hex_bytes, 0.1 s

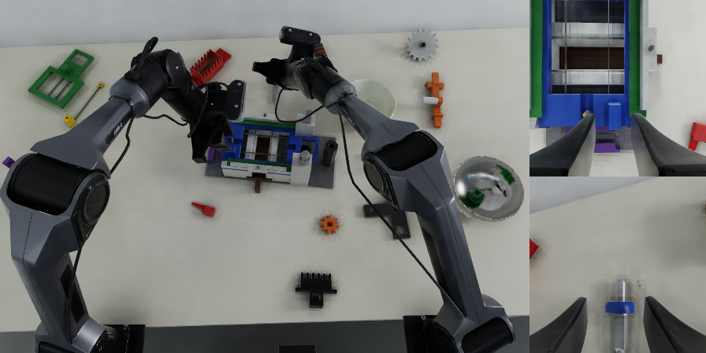R 21 774 595, -26 75 61, 94 34 -1, 41. L -95 714 390, 35 94 -4, -12 0 -99, 26. Camera 830, -2 92 40, 100 2 0

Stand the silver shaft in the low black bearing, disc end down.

7F8806828800800800981800800800800800800BBF
